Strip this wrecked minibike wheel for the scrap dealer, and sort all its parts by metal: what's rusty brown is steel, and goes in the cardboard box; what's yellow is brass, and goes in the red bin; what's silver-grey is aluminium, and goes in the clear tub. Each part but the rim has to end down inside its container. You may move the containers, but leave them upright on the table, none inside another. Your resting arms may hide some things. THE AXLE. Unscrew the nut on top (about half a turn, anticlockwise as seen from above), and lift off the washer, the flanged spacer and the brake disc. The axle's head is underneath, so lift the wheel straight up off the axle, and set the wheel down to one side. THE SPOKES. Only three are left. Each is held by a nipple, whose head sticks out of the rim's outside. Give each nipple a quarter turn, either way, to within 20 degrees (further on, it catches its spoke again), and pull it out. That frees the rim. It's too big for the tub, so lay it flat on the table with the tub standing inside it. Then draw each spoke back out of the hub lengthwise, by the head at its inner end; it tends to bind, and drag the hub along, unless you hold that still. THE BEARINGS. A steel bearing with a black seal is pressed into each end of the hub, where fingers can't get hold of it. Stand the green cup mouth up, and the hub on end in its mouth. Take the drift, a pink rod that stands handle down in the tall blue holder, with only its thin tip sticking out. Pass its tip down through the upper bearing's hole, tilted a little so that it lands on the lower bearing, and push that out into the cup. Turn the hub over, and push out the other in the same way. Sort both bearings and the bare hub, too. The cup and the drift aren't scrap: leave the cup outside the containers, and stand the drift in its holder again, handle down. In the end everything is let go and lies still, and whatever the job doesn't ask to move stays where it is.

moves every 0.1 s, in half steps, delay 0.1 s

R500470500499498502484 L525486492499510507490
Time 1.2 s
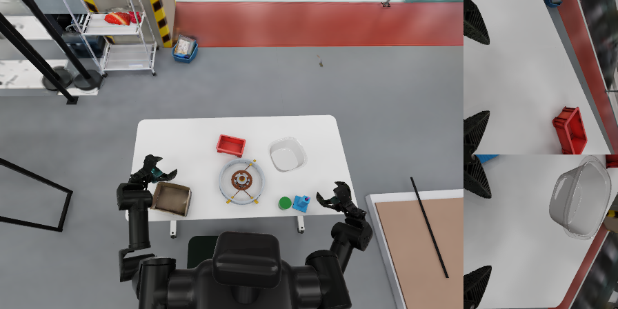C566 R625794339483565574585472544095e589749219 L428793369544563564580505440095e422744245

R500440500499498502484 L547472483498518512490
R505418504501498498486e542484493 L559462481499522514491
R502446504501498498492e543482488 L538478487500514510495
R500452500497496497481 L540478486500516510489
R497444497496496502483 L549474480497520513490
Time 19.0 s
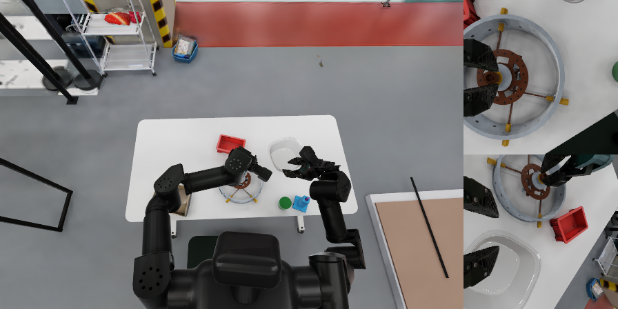C566 R570768354450577540563500578045e608739252 L519787346500600500453500412020e450708302

L506476492500490500490
L503466500
L500466503
L499478504
L500490503
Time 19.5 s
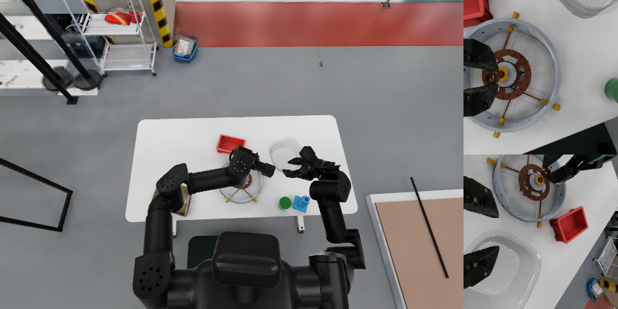C566 R570768354450577540563500578045e608739253 L520781345500600500463500407020e451707302

hold
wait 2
R473506496498490496500 L471502492
R444512493498482490500 L443504485498502499490
R431514491496480486500 L425508481
R459508493496488492500 L456506485
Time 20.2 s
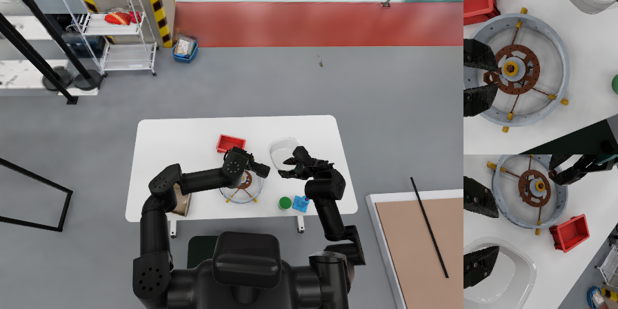C566 R563770353450579535557499582045e607739255 L512780344500600500462500407020e444707301

R458506495498486493500 L456506485500502500490
R447512493496482489500 L443506482e440486488
R431514491494478488500 L425508481500502500490e427484482
R460508496496488492500 L455502489
R460508496496488492500 L456504488500502500490
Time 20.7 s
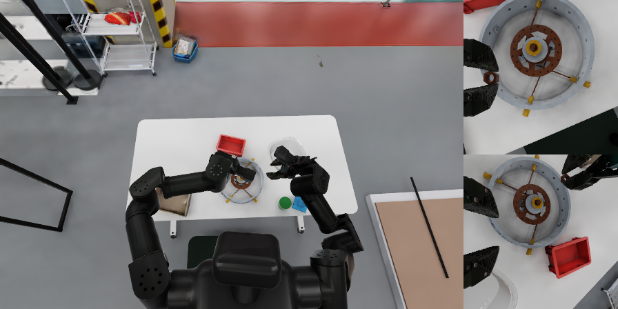C566 R549773351453585525544498590045e605736264 L497782340500600500461500408020e429705297

R445512492496484489500 L444506481500504500490
R429514489496478489500 L425508478
R458508495498486493500 L456506485
R460508496496488492500 L457506486500502500490
R445512495496484489500 L445506482500506500490
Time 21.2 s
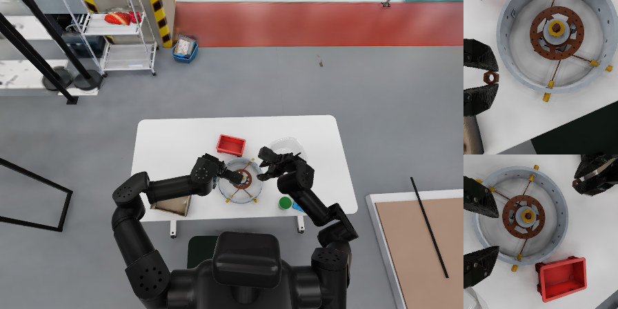C566 R538776350457589516532498595045e601734273 L485782336500600500459500409020e417704292

R428514491496478489500 L427508480
R458508495498486493500 L454506487
R460508496498488490500 L456506485
R448512494496484489500 L445506482501504498490
R428514491494478488500 L428508478
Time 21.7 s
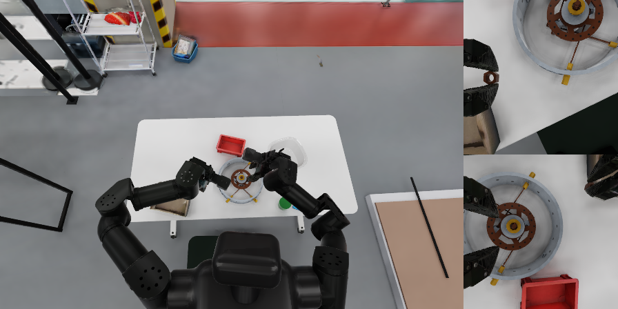C566 R525778348462592508519499598045e595731280 L472783333500600500457500410020e407702285

R460508496496488492500e475478534 L456506485
R484500500e499484517 L456506485498502499490
R505500504 L445506482
L425508478499502502490
R503502500 L457506486
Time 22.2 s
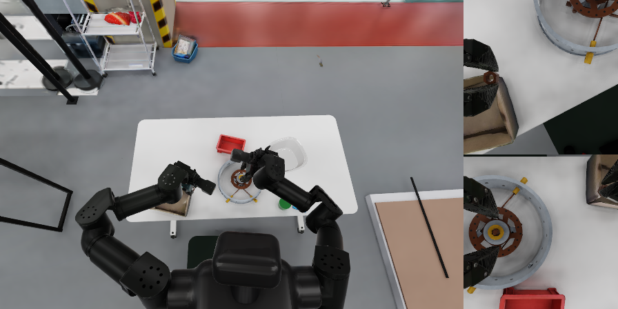C566 R518779347466594504512500599045e589728287 L458784329500600500455500411020e397699275

L456506485
L444506481
L431508478500502500490
L456506485
L464506487
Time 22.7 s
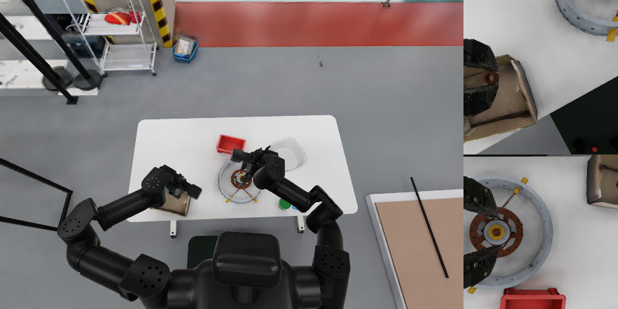C566 R518780347466594504512501599045e590728287 L444785325500600501453500412020e390695265

Re509492505 L467506487
Re509492505 L464506487
R502496501 L470506489
L476506491498502499490
L482504493
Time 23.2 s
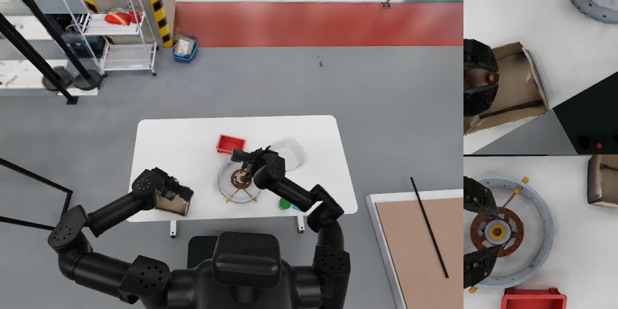C566 R518780347466594504512501599045e590727287 L437786323500600501452501412020e387692259

L482504493
L484504495
L484504495
L485506493
L491504495
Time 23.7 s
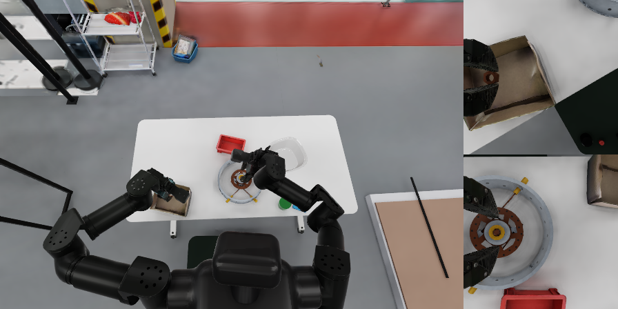C566 R518780347466594504512501599045e590727287 L433786322500600500452500412020e385691257

L495504496
L500504497
L500504497
L500504497
hold
hold
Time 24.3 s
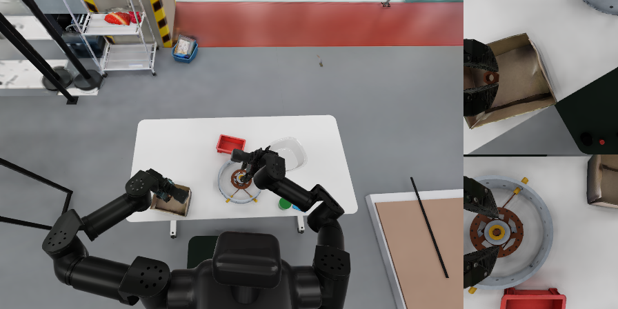C566 R518780347466594504512501599045e590727287 L432786322500600500452500412020e385691256

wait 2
R503526500 L496522499
R504546501 L496538499
R504544495 L497534495
R499534494 L500528497
R497532497 L499530502
R498534496 L500530500
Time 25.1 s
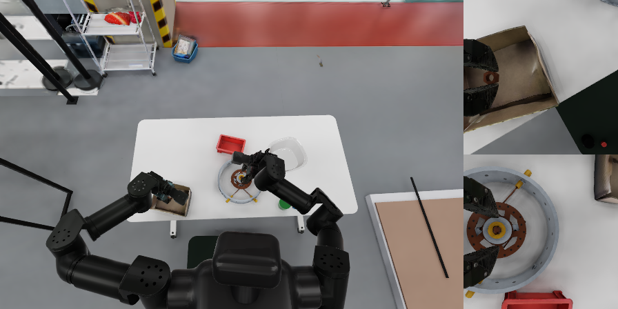C566 R519788348466594504512500599045e590730284 L431794321501600500452500412020e386693257

R498522496 L501520498
R498510496 L501516498
R497504497 L502514501
R497502497 L502516501
R497502497 L502516501
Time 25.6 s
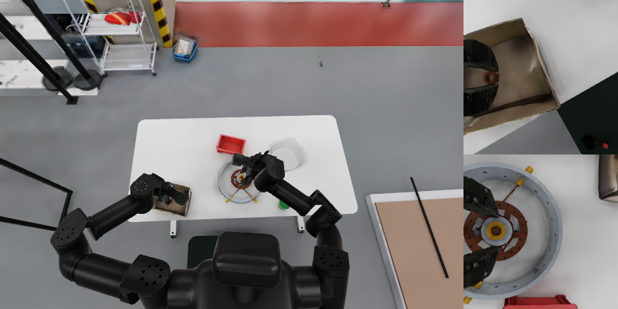C566 R519791347466594504512500599045e590731283 L431798321501600500452500412020e387694258

R497502497 L500516500
L502514501
L502508501
R500500500500500500460 L502504501
R500500500500500500460
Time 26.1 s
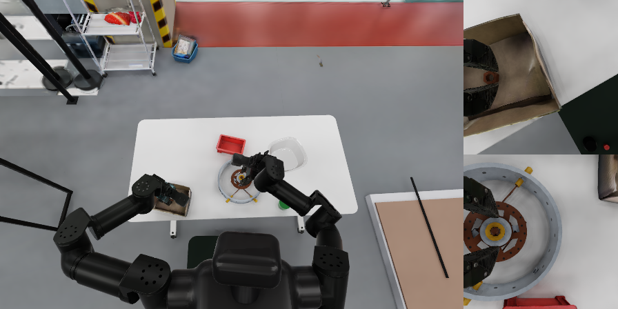C566 R519791347466594504512500599041e589731283 L431801321501600500452500412020e387696259

R500500500500500500464
R500500500500500500472
R500500500500500500472
R500500500500500500472
L502500501500500500514
L500500500500500500513
L500500500500500500511
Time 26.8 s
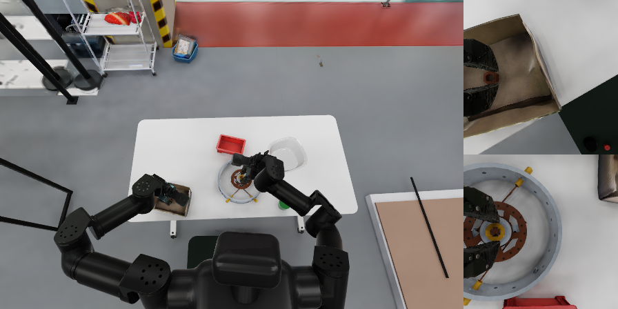C566 R519791347466594504512500599029e589731283 L431802321500600500452500412027e387696259

L500500500500500500505
hold
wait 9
R500470503 L500470500
R498442506502502501490 L500440500
R490442541507510508490 L501428506
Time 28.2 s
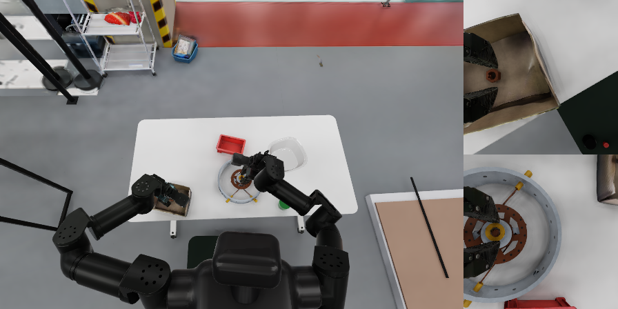C566 R519787346466594503513502599029e589731284 L431797320500600499452499412031e387694258

R483460569510516513490 L502434507
R483474569509520515490 L502446504
R482484565506520515490 L501468506
R479490565505522517490 L499488504
R482492560506520515490 L500496500
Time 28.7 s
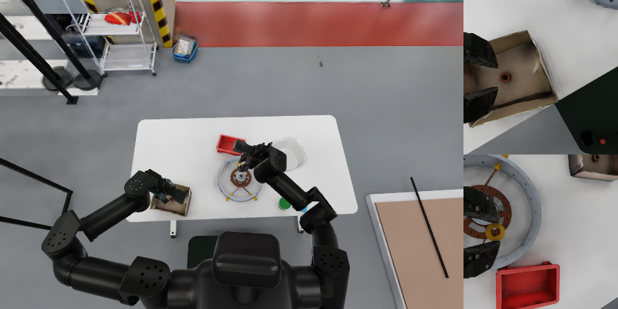C566 R514780364456588516529497596029e583730286 L431787321500600500452500412031e385690255

R482498560505520517490 L500496500
R480506566505520517490 L502496501
R482510560505520517490 L502496501
R482516557505520517490
R482524560505520517490e474494507
